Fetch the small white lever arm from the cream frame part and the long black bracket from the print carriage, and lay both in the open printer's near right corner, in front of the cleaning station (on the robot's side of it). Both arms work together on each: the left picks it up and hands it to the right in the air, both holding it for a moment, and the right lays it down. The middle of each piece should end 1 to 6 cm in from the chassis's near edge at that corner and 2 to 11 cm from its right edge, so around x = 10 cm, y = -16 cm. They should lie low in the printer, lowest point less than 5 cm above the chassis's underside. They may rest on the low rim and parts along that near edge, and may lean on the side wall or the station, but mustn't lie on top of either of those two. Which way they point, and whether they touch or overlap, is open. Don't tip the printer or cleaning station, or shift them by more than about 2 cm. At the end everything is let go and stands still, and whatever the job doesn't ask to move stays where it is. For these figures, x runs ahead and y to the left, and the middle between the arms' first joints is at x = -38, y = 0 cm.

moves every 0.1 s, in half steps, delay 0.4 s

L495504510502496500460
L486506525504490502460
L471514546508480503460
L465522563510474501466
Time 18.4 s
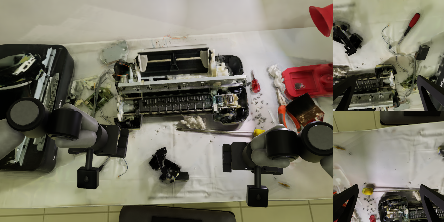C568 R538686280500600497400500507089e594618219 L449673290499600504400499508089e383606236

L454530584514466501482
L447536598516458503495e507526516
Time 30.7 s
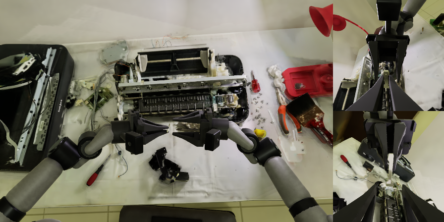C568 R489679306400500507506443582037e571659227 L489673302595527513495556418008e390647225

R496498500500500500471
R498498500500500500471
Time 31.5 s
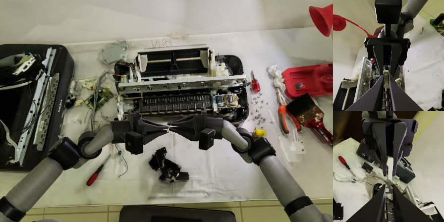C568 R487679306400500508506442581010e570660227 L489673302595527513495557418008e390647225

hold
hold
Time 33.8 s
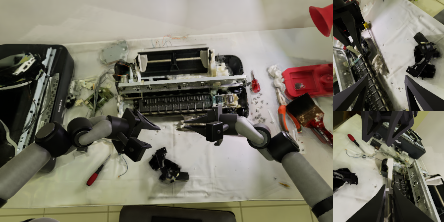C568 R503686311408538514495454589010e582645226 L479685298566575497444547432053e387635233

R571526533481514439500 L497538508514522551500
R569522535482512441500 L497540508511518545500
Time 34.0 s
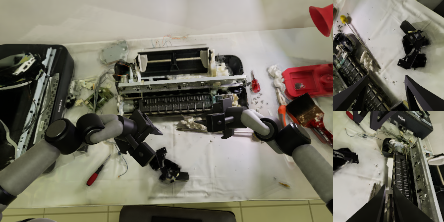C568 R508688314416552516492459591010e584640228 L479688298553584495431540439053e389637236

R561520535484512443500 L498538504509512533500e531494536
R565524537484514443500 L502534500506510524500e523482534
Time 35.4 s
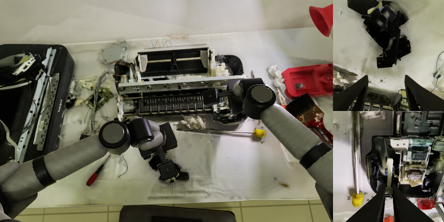C568 R540708329499600501495499600010e574631249 L480704297501600501407501464053e401635252

hold
hold
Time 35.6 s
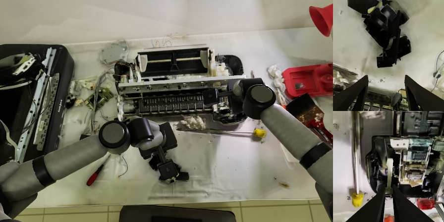C568 R540708329499600501495499600010e574631249 L480704297501600501407501463053e401635252

R506508500 L500510496
R508514497500502498500 L502518496500502498500
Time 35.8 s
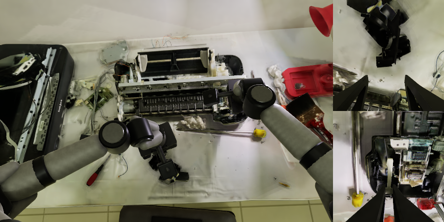C568 R540708329499600500495499600010e574631249 L479705297500600500407501463053e401635252

R514526497 L506532496500506498500
R510534495502504500500 L506544494500508500500e510506505
R508536497 L509544491500506498500e513506507
R500530498 L510532497502506498500
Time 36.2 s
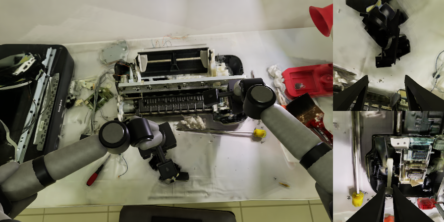C568 R541709329500600500496500600010e573631249 L479706297501600500407501463053e401636252

R498518502 L509516507
R494510504 L508510501
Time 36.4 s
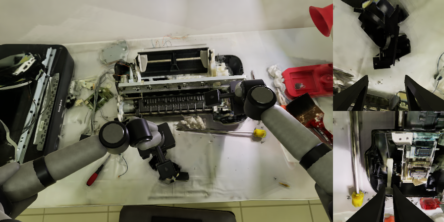C568 R543712328500600500497500600010e573632248 L478711297500600500407500463053e402636252

R496504506 L508504499
R496502504 L506500502
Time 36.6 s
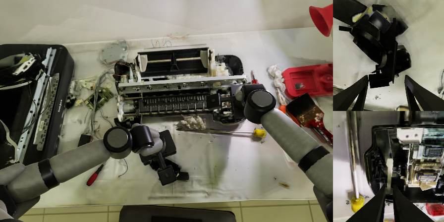C568 R543715327501600499498501600010e573633248 L479715295500600499406500465053e403637252

R496500504502500500513 L504500502500502498475
R496500504502500500513 L506500500500502498475
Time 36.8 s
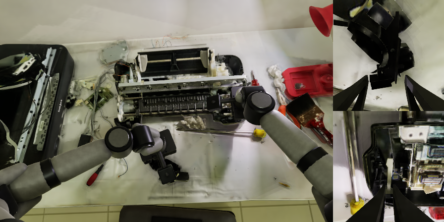C568 R543716327501600499498501600010e573634248 L479716296500600500406500465053e403637253

R496500504502500502509 L506500500502502500487
L506498500502502500491
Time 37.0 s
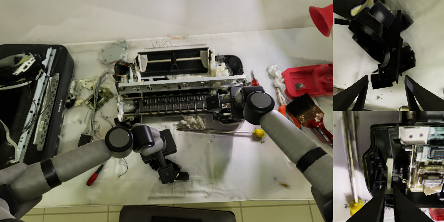C568 R543716327501600499498501600010e573634248 L479716296500600500406500465053e403638253

L506498500500502498491
L502500500500500500491
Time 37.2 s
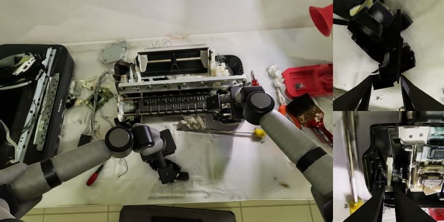C568 R543716327501600499498501600017e572634248 L479716296500600500406500465040e403638253

hold
hold
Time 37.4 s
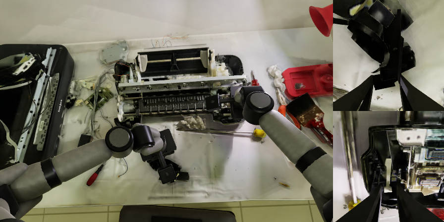C568 R543716328501600500498500600022e572634248 L479716296500600500406500465038e403638253

hold
R500492500
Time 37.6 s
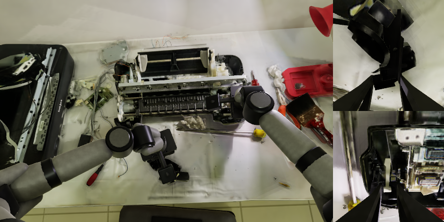C568 R543716328501600500498500600022e572634248 L479716296500600500406500466038e403638253

R500482500
R498462500
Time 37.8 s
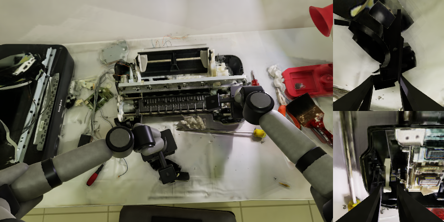C568 R543716328501600501498499600022e572634248 L480716296501600500406501466038e403638253

R498448500
R502452500
R504466498 Le500488506
R504482494 Le500488506
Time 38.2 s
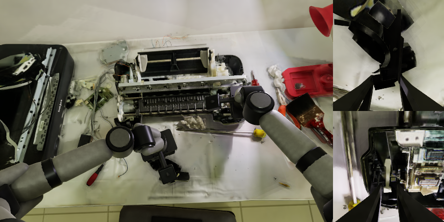C568 R542714328499600501497499600022e573633248 L480716296501600500406501466038e403638253

R502492494
R500496496 L498498504
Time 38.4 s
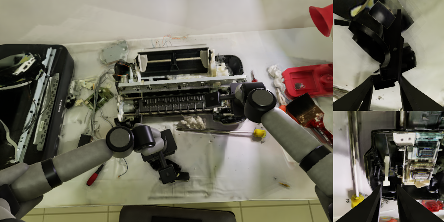C568 R542709329500600502497498600022e574631248 L480716296501600500406501466038e403638253

R500496496
R500496496
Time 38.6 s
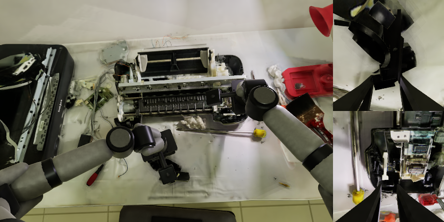C568 R542707328500600502497498600022e575630248 L480716296500600501406500467038e403637253

R500496496
R500496498
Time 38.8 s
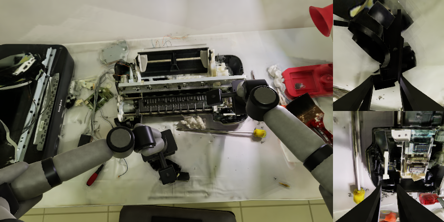C568 R542707328500600502497498600022e575630248 L480716296500600501406500467038e403637253

hold
hold
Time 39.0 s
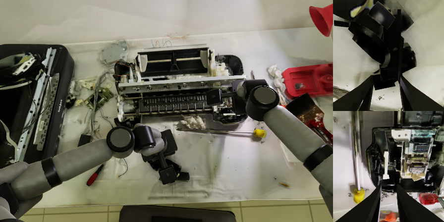C568 R542707328500600501497499600022e575630248 L480716296501600500406501466038e403637253

hold
hold
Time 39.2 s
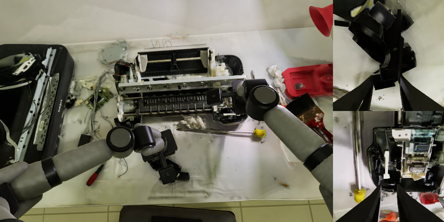C568 R542707328500600501497499600022e575630248 L480716296501600500406501466038e403637253

hold
R498492496 L500492498
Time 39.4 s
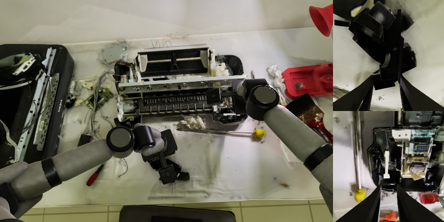C568 R542707328500600501497499600022e575630248 L480716296501600500406501466038e403637253

R495484490500500502500 L500484498
R489472485503496510500 L502468500500500496490
R484468479505494518500 L502456504498500494490
R476464474512492527523 L502448506495496484490
R468464470515490535523 L503442512494494476490
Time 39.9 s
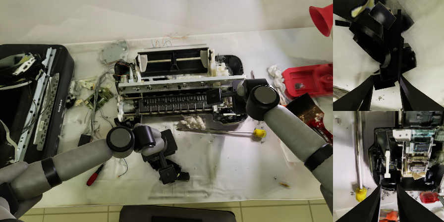C568 R542705327499600501498499600022e576629247 L480715296501600500406501466038e403636253

R457472461515488543513 L505450512489492465490
R455476461518488549500 L509460509485490455490
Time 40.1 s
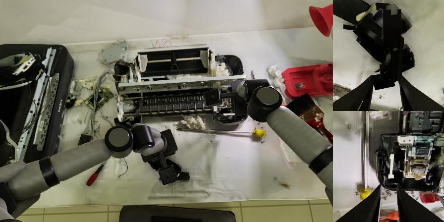C568 R539701325493600501496498600022e579627244 L481712295504600498406503465038e402635253

R453480459516488551500 L509466511482486449490
R453482457516488551500 L504478504478486448490
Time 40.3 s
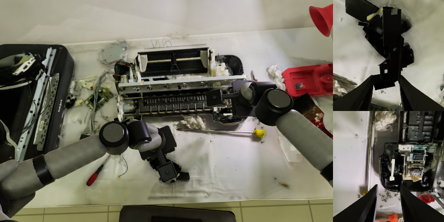C568 R535696322480598506493492599043e583626239 L481706296512599496408510462038e400632252

R449478460518486551500 L508480503478486446490
R449476460518486551500 L511476507480484445490
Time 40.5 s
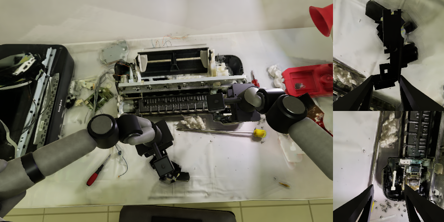C568 R530692319462592511490484598044e587626234 L484700299529595492412524458038e397630251

R449474462518488553500 L513474507480484445490
R447474462516488553500 L512472505480486445490
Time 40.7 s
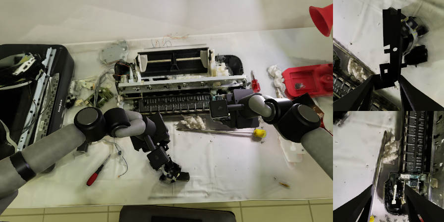C568 R526690316450585513489479597044e589626230 L484698299543589488418533453038e396630250

R449474462516488553500 L513472507480486443490
R451474468518490553500 L519468507482486441490
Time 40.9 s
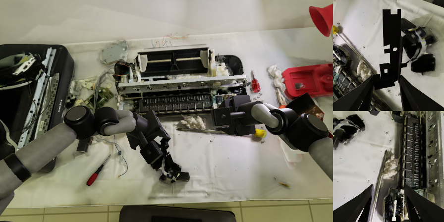C568 R519686311431570515489468594044e591627225 L486695300565574485432547444038e395633247

R447472468516490553500 L519470507482486443490
R447470468516490553500 L517470507482486445490
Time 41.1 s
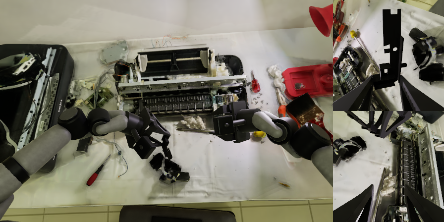C568 R514683307421559515489462592044e591629223 L486693301575564484442553438038e395635246

R458474475513492543500 L515474507484488453490
R464478481511494537500 L513478507489490461490
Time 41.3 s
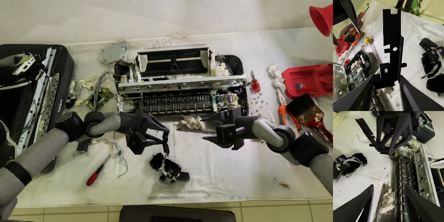C568 R508680302409539513493454588044e589634221 L487689303590541485461559429038e397641245

R475484488508496525500 L510482503494494472490
R481492489505498518500 L506486502497498482490
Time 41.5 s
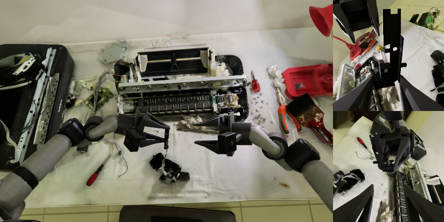C568 R503677298403521510497448585044e587641220 L488686304597522488477560423038e399646244

R492496495503498510500 L504490500499500492490
L502492500
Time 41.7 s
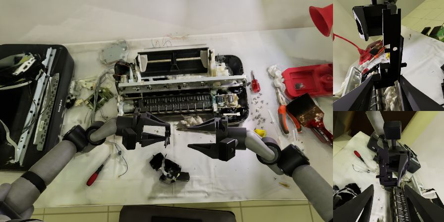C568 R500675297401511509501445584044e585645219 L489685304599511491486559420038e401649243

L502494498
L500496498
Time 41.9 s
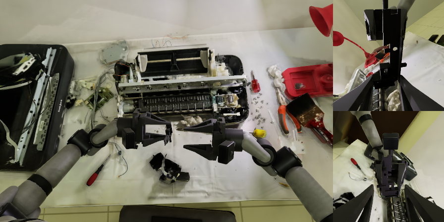C568 R497673296400502508505443582044e582649219 L490684305600501493494557418038e403652243

L500494498
L500496498
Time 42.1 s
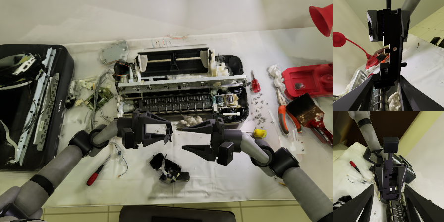C568 R497673296400501507505443582044e582650219 L490684305600500493494557418038e404652243

L502496498
hold
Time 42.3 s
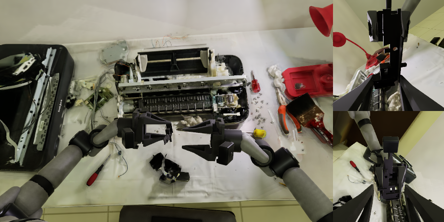C568 R497673296400501507505443582044e582650219 L490684305600500493494557418038e404652243

hold
hold
